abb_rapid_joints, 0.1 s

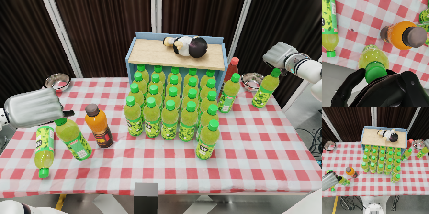R joints 69 -71 -38 -47 -57 41 -3, 612 -448 215, 11 -20 -97, 89 46 1, 46, tips -36 93 116, -53 129 134, -44 85 76, -55 85 60, -71 83 44. L joints -11 -40 -15 -104 131 68 21, 295 292 262, 14 -8 -99, 38 -91 13, 29, tips 27 97 111, 49 122 134, 51 84 90, 60 82 69, 72 87 49. Camera -20 -15 704, 64 3 -76, 5 -100 0
T_ROB_R: MoveAbsJ [68.6,-71.2,-38.3,-47.3,-57.0,41.2,-2.9], vmax, fine, tool0;
T_ROB_R: g_MoveTo 45.8;
T_ROB_R: Set_thumb [-36.3,93.0,116.2];
T_ROB_R: Set_index [-52.6,129.2,134.0];
T_ROB_R: Set_middle [-44.2,85.1,76.3];
T_ROB_R: Set_ring [-54.9,85.2,59.5];
T_ROB_R: Set_little [-71.4,82.9,43.8];
T_ROB_L: MoveAbsJ [-11.0,-40.0,-15.1,-103.6,130.7,68.2,21.1], vmax, fine, tool0;
T_ROB_L: g_MoveTo 29.1;
T_ROB_L: Set_thumb [27.3,97.4,110.9];
T_ROB_L: Set_index [49.4,122.4,134.0];
T_ROB_L: Set_middle [50.9,84.4,90.4];
T_ROB_L: Set_ring [59.9,81.9,68.6];
T_ROB_L: Set_little [71.7,86.7,49.1];

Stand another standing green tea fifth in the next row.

T_ROB_R: MoveAbsJ [66.3,-74.4,-38.2,-42.4,-57.4,40.7,-1.3], vmax, fine, tool0;
T_ROB_R: g_MoveTo 52.3;
T_ROB_R: Set_thumb [-36.2,93.2,116.0];
T_ROB_R: Set_index [-52.6,129.0,133.9];
T_ROB_L: MoveAbsJ [-13.9,-39.9,-15.9,-112.2,133.0,62.5,26.3], vmax, fine, tool0;
T_ROB_L: g_MoveTo 0.0;
T_ROB_L: Set_thumb [27.6,97.0,111.6];
T_ROB_L: Set_index [49.3,122.2,134.0];
